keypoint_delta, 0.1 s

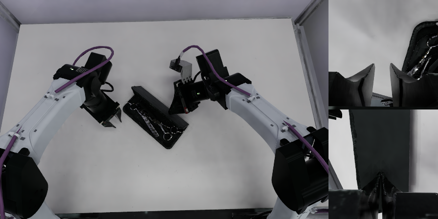R 22 688 210, -79 61 0, 52 67 53, 0. L -165 702 175, 5 100 -6, 68 1 73, 22. Camera 761, 0 96 29, 100 0 0

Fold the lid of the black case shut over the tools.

R485492479496493502495494503 L480461458501501553449500492
